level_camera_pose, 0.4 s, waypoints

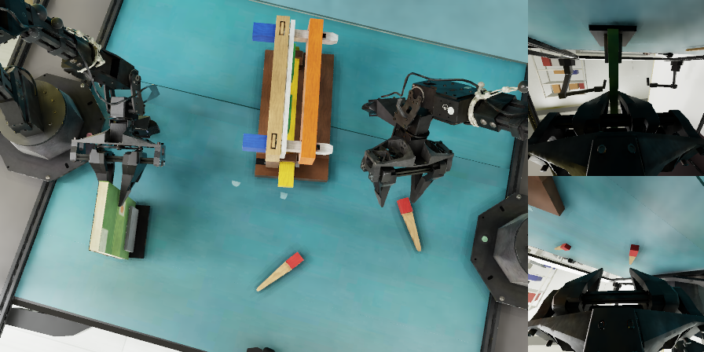R 238 907 178, -8 76 -64, 95 26 19, 57. L -254 866 167, -6 26 -96, 100 0 -6, 15. Camera 979, 0 97 23, 100 0 0
R559727294492576436595526519057 L437717292494526404600500494015

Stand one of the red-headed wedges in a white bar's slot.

R565729301513587452597499525058 L437717292494526404600500494000
